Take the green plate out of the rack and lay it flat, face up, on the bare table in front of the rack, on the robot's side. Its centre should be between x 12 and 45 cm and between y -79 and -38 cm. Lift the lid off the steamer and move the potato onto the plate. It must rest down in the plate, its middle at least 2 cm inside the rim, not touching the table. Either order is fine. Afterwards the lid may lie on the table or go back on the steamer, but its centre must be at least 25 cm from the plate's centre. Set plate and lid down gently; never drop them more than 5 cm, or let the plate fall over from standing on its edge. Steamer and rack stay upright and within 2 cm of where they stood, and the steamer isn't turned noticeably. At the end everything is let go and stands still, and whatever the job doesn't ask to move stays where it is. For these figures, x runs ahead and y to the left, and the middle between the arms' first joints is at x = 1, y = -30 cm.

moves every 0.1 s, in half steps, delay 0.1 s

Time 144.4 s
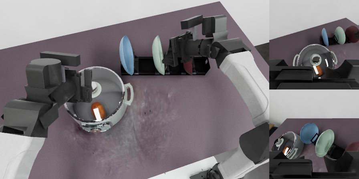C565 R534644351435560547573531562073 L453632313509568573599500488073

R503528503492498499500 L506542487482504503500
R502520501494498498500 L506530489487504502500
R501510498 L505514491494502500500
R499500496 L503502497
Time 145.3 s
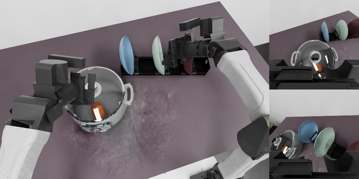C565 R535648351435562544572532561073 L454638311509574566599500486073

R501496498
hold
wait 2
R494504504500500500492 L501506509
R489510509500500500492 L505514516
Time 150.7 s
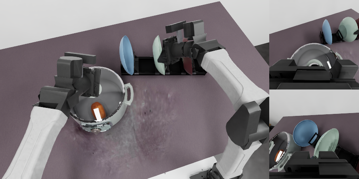C565 R526657357437564544574533559003 L457651323510574567599500485045

R473406485505498504497 L500432500
R471404484505498504497 L501420503
R475408481 L501410504509500499490
R480432483 L500410506513500498490
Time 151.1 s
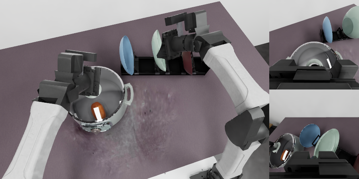C565 R524645356436563544573531561003 L457650323509578562599500485045

R484454484 L501416509516500497490
R487478487 L502430507516500497490
R486486491 L501440509516500497490
R484488497 L502444513516500497490
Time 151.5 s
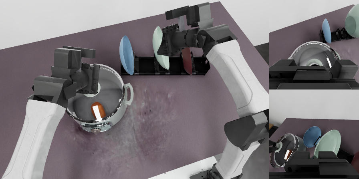C565 R523639354437564544574530560002 L457646322509579561599500485045

R483486501503500505497 L503442516518500497490
R482484504504500508497 L503440518520500498490
R482482504504500508497 L503436518520500496490
R484482505504500506497 L503438518520500496490
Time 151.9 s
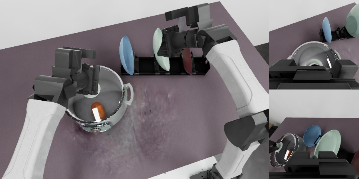C565 R523639353438565544574531559002 L457646322509579560599500485045

R487482506506498506497 L502448513518500497490
R491486508507498504497 L502466507511500497490
R496492507 L501478504509500499490
R496494505 L501478504509500499490
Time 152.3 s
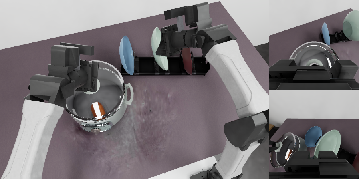C565 R522638353437563544574532560002 L457642323509576564599500485045

R497496503 L501478504509500499490
L501478504507500498490
L501480503507500498490
L499482502506500500490
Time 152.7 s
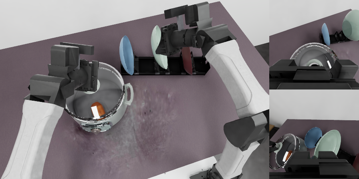C565 R521637354436562545573531560002 L457642323510576564599500485045

L500482500
L500486500
L500494500
hold
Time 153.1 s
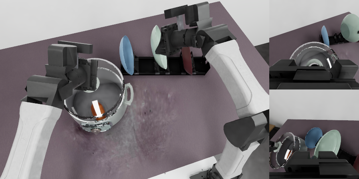C565 R521637354436562545573532561002 L457639324510574567599500485045

L500510500
L500510500
L501510498
L501510498
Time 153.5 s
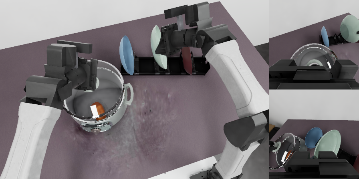C565 R521637354436562545573532561002 L457638324510573567599500485045

L501510498
L501510498
L500508500
L500508500
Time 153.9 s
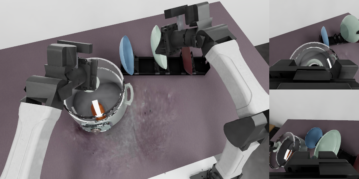C565 R521637354436562545573532561002 L457638324510573567599500485045

L500508500
L500508500
L500508500
L500508500
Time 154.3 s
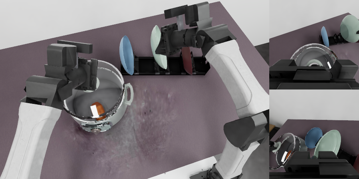C565 R521637354436562545573532561002 L457638324510573567599500485045

L500508500
L500508500
L500508500
L500508500
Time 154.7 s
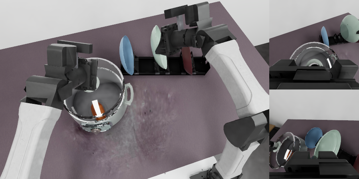C565 R521637354436562545573532561002 L457638324510573567599500485045

L500508500
L500508500
L500508500
L500508500
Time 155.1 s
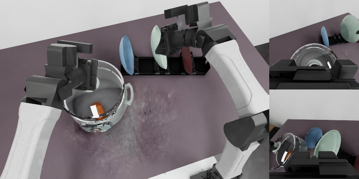C565 R521637354436562545573532561002 L457638324510573567599500485045

L500508500
L500506500
L500506500
L500506500
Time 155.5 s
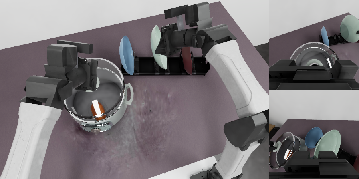C565 R521637354436562545573532561002 L457638324510573567599500485045

L501506498
hold
hold
hold
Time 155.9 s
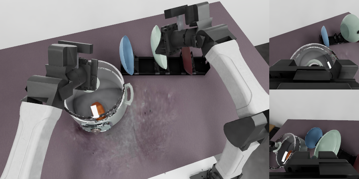C565 R521637354436562545573532561002 L457639324510574567599500485045

hold
hold
hold
hold
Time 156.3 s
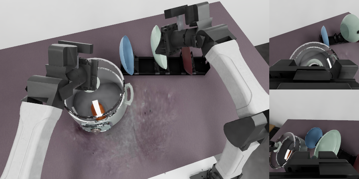C565 R521637354436562545573532561002 L457639324510574567599500485045

hold
hold
hold
hold
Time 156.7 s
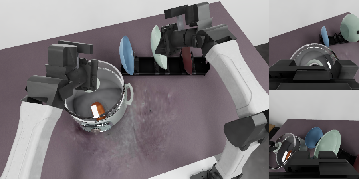C565 R521637354436562545573532561002 L457639324510574567599500485045

hold
hold
hold
hold
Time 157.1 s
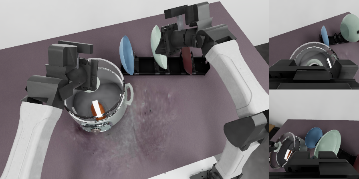C565 R521637354436562545573532561002 L457639324510574567599500485045

hold
hold
hold
hold
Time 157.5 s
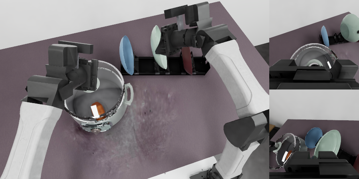C565 R521637354436562545573532561002 L457639324510574567599500485045

hold
hold
hold
hold
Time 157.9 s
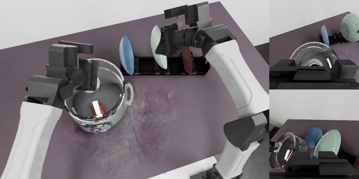C565 R521637354436562545573532561002 L457639324510574567599500485045

hold
hold
hold
hold
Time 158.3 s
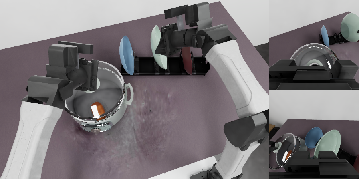C565 R521637354436562545573532561002 L457639324510574566599500485045

hold
hold
hold
hold
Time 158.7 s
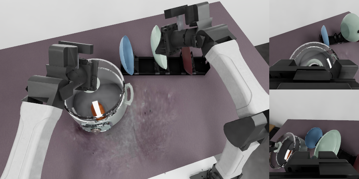C565 R521637354436562545573532561002 L457639324510574566599500485045

hold
hold
hold
hold
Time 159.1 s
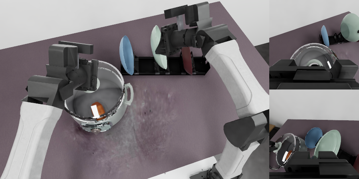C565 R521637354436562545573532561002 L457639324510574566599500485045

hold
hold
hold
hold
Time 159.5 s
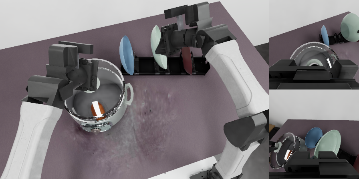C565 R521637354436562545573532561002 L457639324510574566599500485045

hold
hold
hold
hold
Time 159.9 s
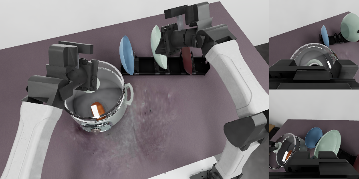C565 R521637354436562545573532561002 L457639324510574566599500485045

hold
hold
hold
hold
